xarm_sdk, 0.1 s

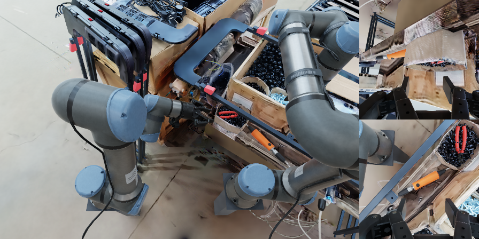R 245 -443 333, -8 13 -99, 99 8 -7, 59. L 312 -167 149, 7 -88 -48, 99 12 -8, 53. Camera -190 -27 1016, 49 0 -87, -1 -100 -1
right.set_servo_cartesian([245.4, -442.8, 333.2, -175.8, -7.8, 94.2])
right.set_gripper_position(574)
left.set_servo_cartesian([312.2, -167.5, 149.3, -170.1, 60.9, 105.8])
left.set_gripper_position(513)

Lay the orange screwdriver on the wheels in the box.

right.set_servo_cartesian([238.0, -445.1, 293.9, -178.3, -13.6, 116.1])
right.set_gripper_position(578)
left.set_servo_cartesian([279.9, -123.2, 167.8, -172.5, 61.0, 103.3])
left.set_gripper_position(506)
